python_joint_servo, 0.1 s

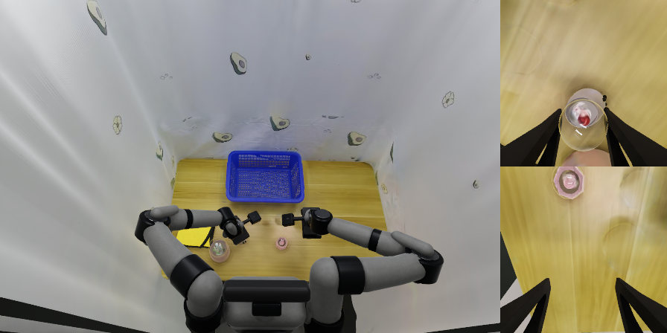R joints -54 73 -74 -142 -6 59 -57, 306 -183 148, 1 0 -100, 100 -2 1, 66. L joints -70 37 -101 -103 73 39 9, 318 85 41, 10 -18 -98, -86 -51 0, 42. Camera -114 26 1293, 52 1 -85, 1 -100 -1
right.servo_j([-0.940, 1.280, -1.286, -2.479, -0.106, 1.031, -0.999])
right.gripper.move(0.066)
left.servo_j([-1.214, 0.652, -1.771, -1.791, 1.267, 0.672, 0.165])
left.gripper.move(0.042)

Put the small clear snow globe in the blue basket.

right.gripper.move(0.068)
left.gripper.move(0.000)
